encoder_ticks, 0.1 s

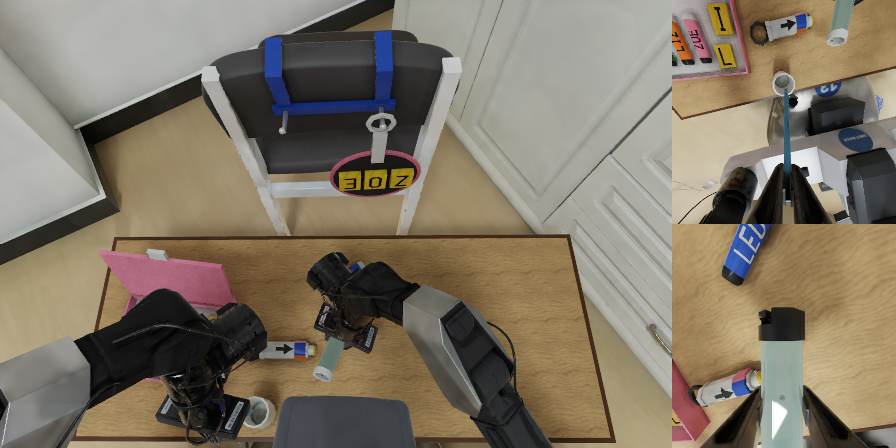R joints 43 145 -120 49 3 63, 315 19 373, -16 23 -96, -39 -91 -16, 32. L joints -44 97 -74 73 -5 -31, 147 185 568, -44 -1 -90, -18 -98 10, 6. Camera 160 -1 1276, 41 3 -91, 2 -100 -2
2537,3694,687,2605,2080,2769,32,1553,3153,1202,2876,1987,1701,6

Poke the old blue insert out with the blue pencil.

2531,3683,706,2614,2093,2869,16,1553,3153,1202,2876,1987,1701,0
